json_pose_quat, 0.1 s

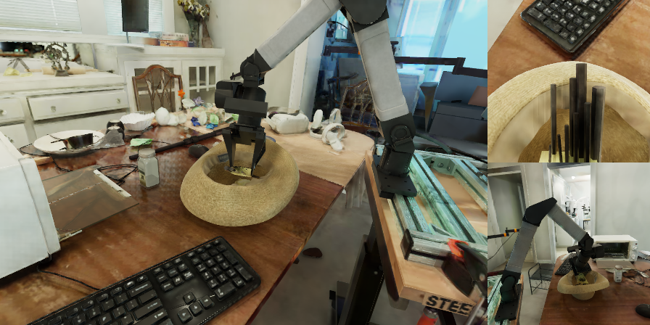R 350 94 96, -5 61 -79, 99 14 4, 46. Camera 169 671 389, 27 -87 -41, -95 -32 5
{"arm": {"position": [0.350, 0.094, 0.096], "rotation": [0.231, -0.616, -0.718, -0.226], "gripper": 0.046}}

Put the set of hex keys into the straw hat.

{"arm": {"position": [0.343, 0.093, 0.080], "rotation": [0.246, -0.621, -0.713, -0.212], "gripper": 0.002}}
